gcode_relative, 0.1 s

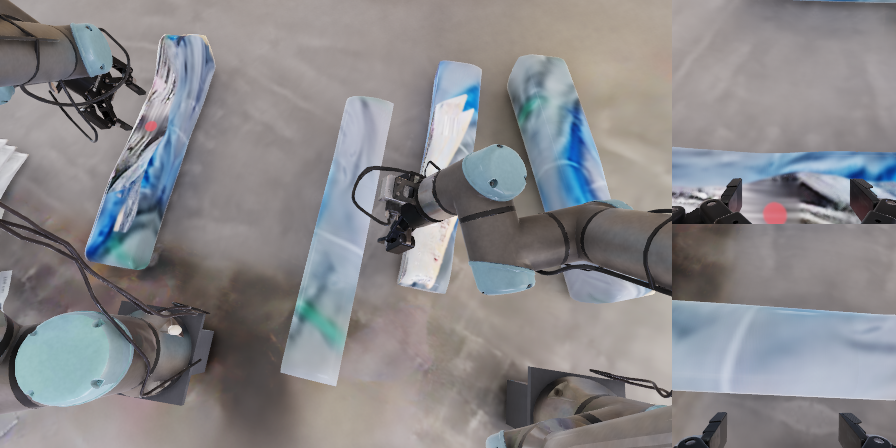R 317 -14 184, 1 39 -92, 100 -2 0, 88. L 491 570 178, -1 -40 -91, -100 3 0, 87. Camera 80 34 937, 27 6 -96, 15 -99 -2

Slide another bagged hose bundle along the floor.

T1 G91 G1 X0.4 Y0.0 Z0.0 A0.0 B0.0 C0.0 S87.6
T2 G91 G1 X-3.6 Y15.0 Z-7.5
